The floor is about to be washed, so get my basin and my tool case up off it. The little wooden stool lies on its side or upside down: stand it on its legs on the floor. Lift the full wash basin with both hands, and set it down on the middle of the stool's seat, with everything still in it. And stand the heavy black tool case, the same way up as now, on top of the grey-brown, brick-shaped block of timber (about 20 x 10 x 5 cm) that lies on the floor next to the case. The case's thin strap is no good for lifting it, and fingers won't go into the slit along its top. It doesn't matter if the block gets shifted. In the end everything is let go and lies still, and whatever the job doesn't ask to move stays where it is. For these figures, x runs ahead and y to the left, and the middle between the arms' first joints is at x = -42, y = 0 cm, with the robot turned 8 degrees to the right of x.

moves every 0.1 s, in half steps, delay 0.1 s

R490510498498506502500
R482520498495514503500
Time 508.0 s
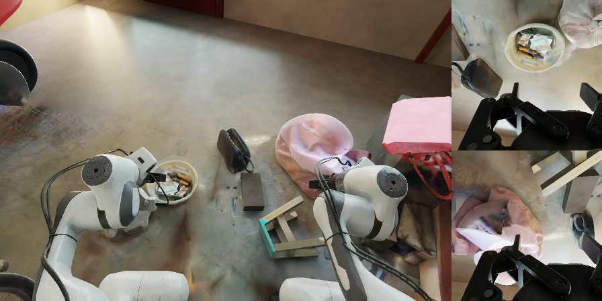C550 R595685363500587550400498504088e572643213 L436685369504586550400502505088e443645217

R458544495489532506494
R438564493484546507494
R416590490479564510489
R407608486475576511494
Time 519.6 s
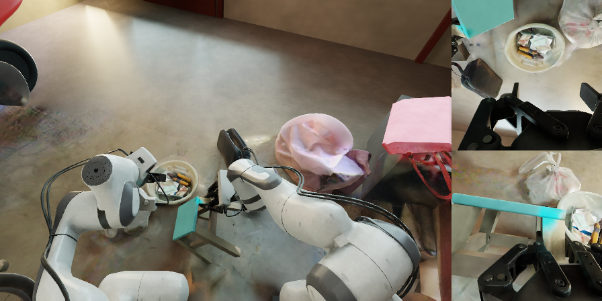C550 R483727366420560501493489599030e565617275 L436685369504586550400502505088e443645217

R627554483506502499490
R619562479505502497490
R611572479506502493490
R607582480504502491490
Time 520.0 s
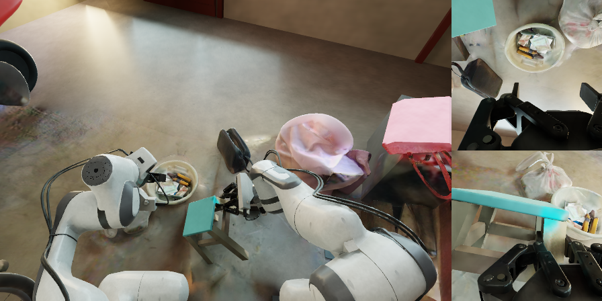C550 R498728366417556505497486599030e567616272 L436685369504586550400502505088e443645217

R600588483501502488490
R596594484499502487490
R587598484497502485490
R581602485498502483490
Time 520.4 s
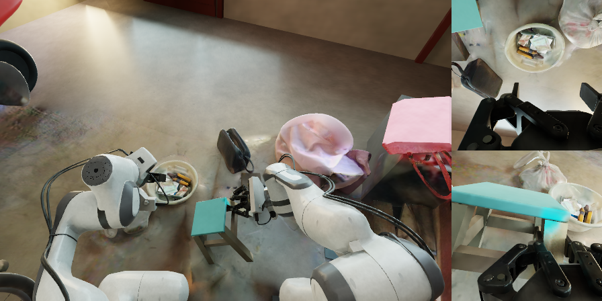C550 R508730366416553509500484599030e568616271 L436685369504586550400502505088e443645217

R573604485498500483490
R567606486498498481490
R563606485498496481490
R558606486498496481490
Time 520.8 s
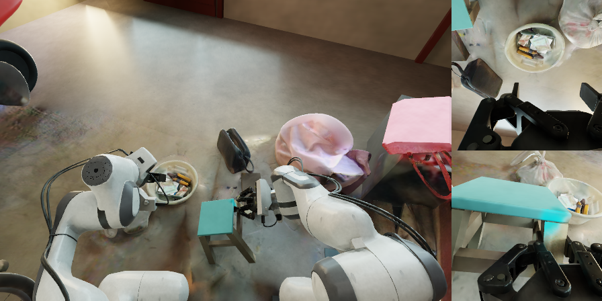C550 R514732366415552511504484599030e569616272 L436685369504586550400502505088e443645217

R548602486498494479490
R538596484498492479490
R531592482498492479528
R527588481498492479528
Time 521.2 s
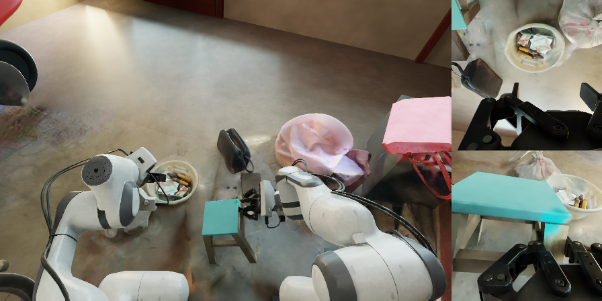C550 R517734366415552513505484599030e570616274 L436685369504586550400502505088e443645217

R525588481498492481528
R519578478495492485521
R505558477494492490513
R500536482493494494500
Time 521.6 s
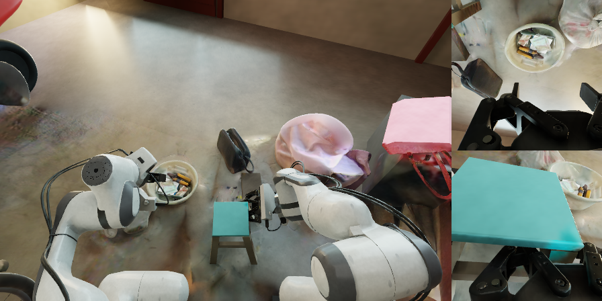C550 R520742366419557512502482598056e570616277 L436685369504586550400502505088e443645217

R499520487495496497500
R496512489494498499500
R497506493
R499502496
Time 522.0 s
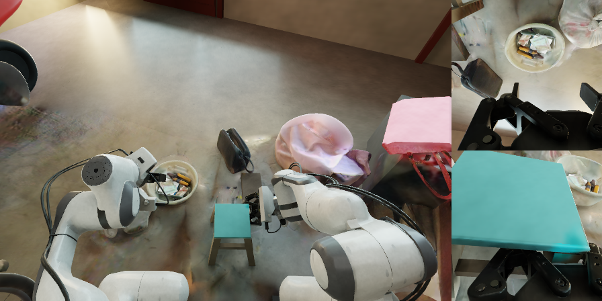C550 R521745364420559510500483599058e570616280 L436685369504586550400502505088e443645217

hold
hold
R498496500
R498496500
R498496500
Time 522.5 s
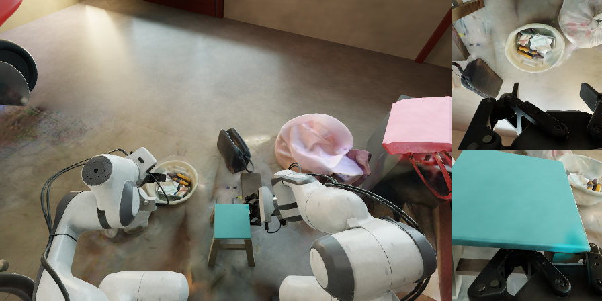C550 R521746364420559509500484599058e570616281 L436685369504586550400502505088e443645217

R500496500
R500496502
R500496502
R500496502
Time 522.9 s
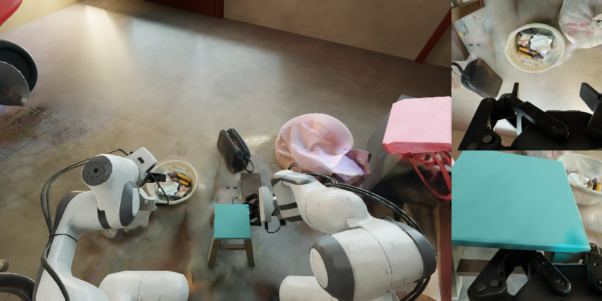C550 R520746364420559509500485599058e570616281 L436685369504586550400502505088e443644218

R500496502
R500496502
R500496502
R500496502
R500496502
R500496502
R500496502
R512488501 L505506513500506502500
R523480499 L509512526499512504500
R548462496 L519528562498526510491
R571446495 L531542595499538514491
R585436494 L541558632498550518484
R592434493504504499500 L546570655495558521491
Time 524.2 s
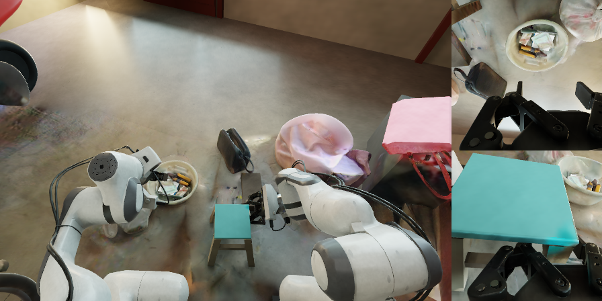C550 R525741364419559507499486599058e571616277 L439689375506586550401497516077e440639224

R582452510508502492500 L548574672493564525485
R568468525509502488500 L547576680492566527491
R553490565515502479489 L545576686494566529484
R546506600519500471489 L543576687496566530491
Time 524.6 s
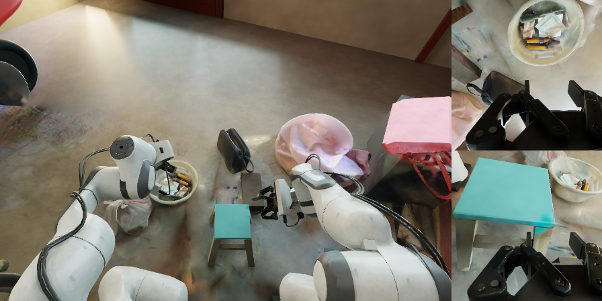C550 R536733366421561510499483598057e570616270 L446699395512588546412488546059e433624249

R546522635523500462483 L545576686496566528484
R546534655525498458492 L545574686496566526492
R543542667526498457485 L545574686498566528485
R542546673525496458492 L543572687500566529492
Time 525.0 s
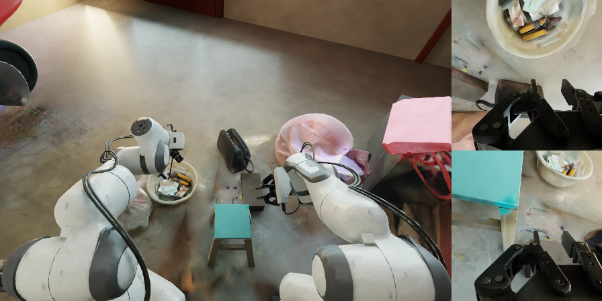C550 R542732383433572518495471596038e571616275 L453710418515591539434481572041e437617280

R541548677523496458485 L545574688499566531485
R541550679525498458492 L545576686498566530491
R540550681525498458485 L548576682496566530485
R540550681527498459492 L551576681496568528491
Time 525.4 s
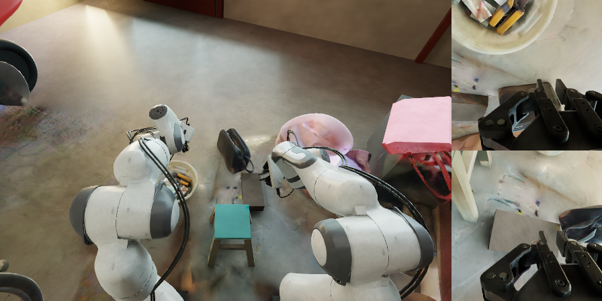C550 R548734407450582527486461591022e574618290 L460721442514593534463473589023e452622308

R540550681527496459485 L553578681494568525485
R540548681527496459492 L549580681494568525491
R533558675525498462488 L542588663493560521488
R528568670521498468495 L537596647494552517494
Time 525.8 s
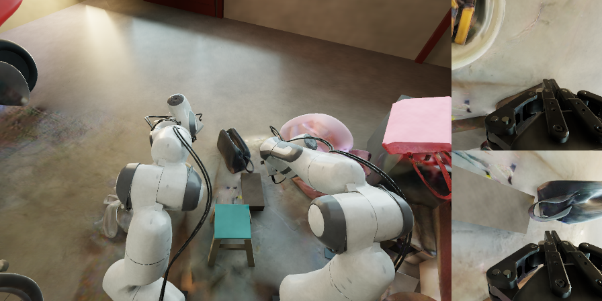C550 R554736430468587538475453585005e577623306 L467732464511595528497472596006e462637331

R515580647515498477500 L526604608495538511495
R506588624510498484500 L516608575496526507500
R502580595506498491500 L507588544497516503500
R501570572506500493500 L503564525498510502500
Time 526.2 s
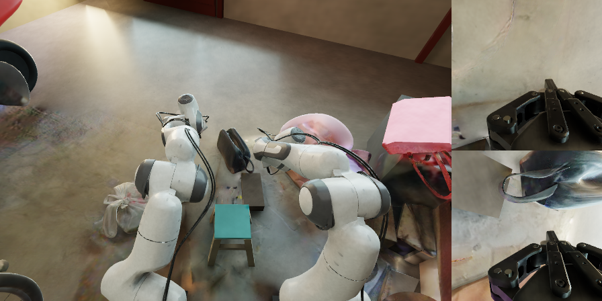C550 R555743449477587543470451582000e577631320 L471748478510596524516474595000e464654346

R503550550505500495500 L502530517500506500500
R505536532503498495500 L503506513
R506528520503498495500 L504492511
R508524512503498495500 L502490509
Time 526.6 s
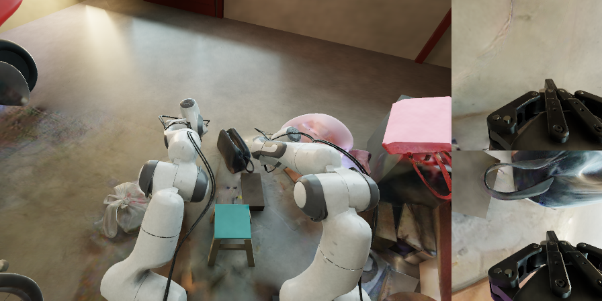C550 R554748455477587544470450581000e576636327 L471755480509597523518476595000e464660350

R508526508503498495500 L503494507
R509528506501498494500 L501496504
R507526506
R505520505
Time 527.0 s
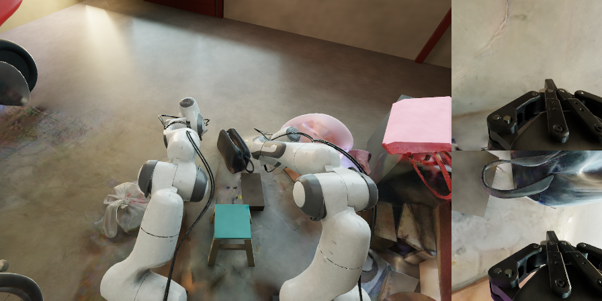C550 R555749456478587545470450581000e576637328 L471754481510597524519474595000e464660350

R503510505
hold
R502496500
R502494498
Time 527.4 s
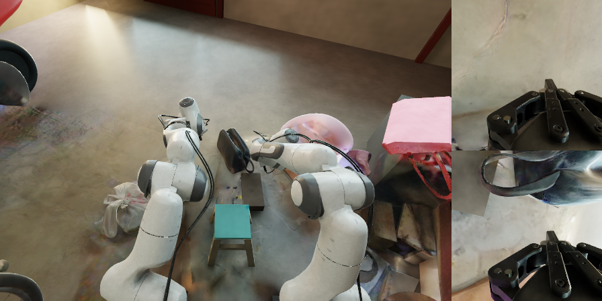C550 R555751457479587545469450581000e575638329 L472754481510596524519474595000e463660350

R501496496
R501498496
R499498496
R499498496
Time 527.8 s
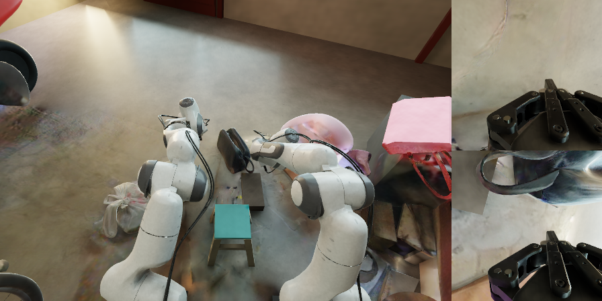C550 R555751457479587545468450581000e575639330 L471754481510597524519474595000e463660350

R499498496
R501498496
R501498496
R496510501
R492522507499500504500
R485550521496498507500
R478576536495496511500
R472594551495496513500
R472604561497496516500
R472600561497496516500
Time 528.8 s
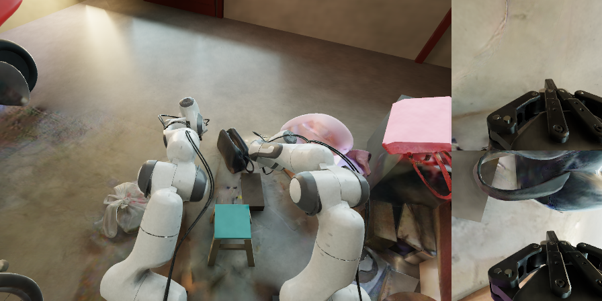C550 R553759459476587543467451581000e576644335 L471754481510597524519475595000e463660350

R471590559497496516500
R468564544499500514500
R461540528499502512500
R459518511498506510500
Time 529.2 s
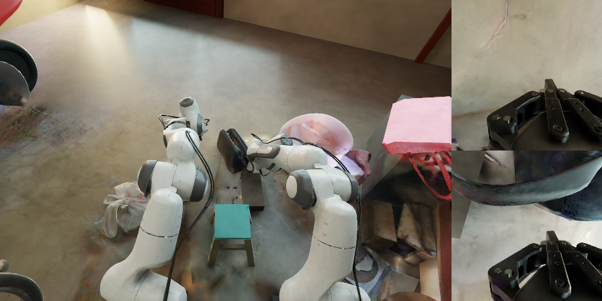C550 R549772464472587541468451581000e577654342 L471754481510597524519475595000e463660350

R459504501498508508500
R454500488494516509500
R450500475487524512500
R446500466483532513500
